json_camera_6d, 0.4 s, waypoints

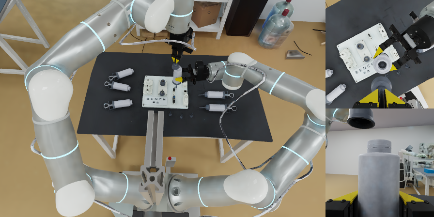R 79 -180 1016, -99 12 -7, -14 -86 49, 43. L 64 -229 877, -3 49 87, 85 47 -24, 6. Camera 1034, 3 -49 -87
{"right": {"position": [0.079, -0.180, 1.016], "rotation": [0.006, -0.497, -0.868, -0.136, -0.860, 0.491], "gripper": 0.043}, "left": {"position": [0.064, -0.229, 0.877], "rotation": [0.525, -0.732, 0.434, 0.850, 0.469, -0.238], "gripper": 0.006}}

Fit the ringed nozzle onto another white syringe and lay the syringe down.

{"right": {"position": [0.076, -0.183, 1.013], "rotation": [0.024, -0.491, -0.871, -0.135, -0.865, 0.484], "gripper": 0.028}, "left": {"position": [0.069, -0.235, 0.883], "rotation": [0.523, -0.732, 0.436, 0.852, 0.467, -0.238], "gripper": 0.000}}
